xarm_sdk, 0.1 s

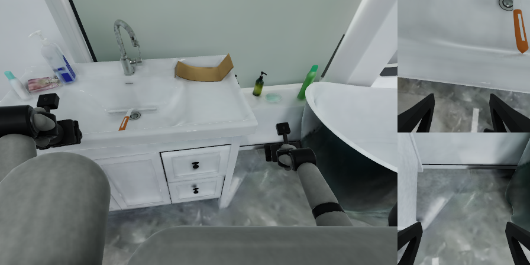R 579 -270 -146, 72 -11 -69, 2 -98 17, 89. L 472 461 45, 60 15 -79, 24 -97 -1, 59. Base. Camera 63 59 490, 69 0 -72, 0 -100 0
right.set_servo_cartesian([579.4, -270.3, -146.2, 165.9, -44.7, 11.1])
right.set_gripper_position(843)
left.set_servo_cartesian([471.8, 461.2, 44.7, -179.6, -38.2, 13.6])
left.set_gripper_position(555)
base.move(0.0, 0.0, 0.0)

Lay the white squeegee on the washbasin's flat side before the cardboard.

right.set_servo_cartesian([579.4, -270.2, -146.2, 165.9, -44.8, 11.2])
left.set_servo_cartesian([471.7, 461.4, 44.7, -179.6, -38.1, 13.6])
left.set_gripper_position(569)
base.move(10.0, -2.3, -0.6)
